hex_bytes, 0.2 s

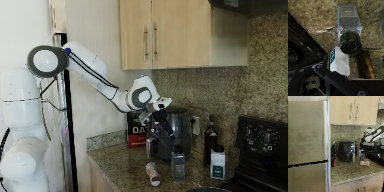R 134 338 907, 45 89 6, -11 -1 99, 89. Camera 568, 0 13 99, 100 2 0

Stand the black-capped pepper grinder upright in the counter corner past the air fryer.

87C8029578098297DF002
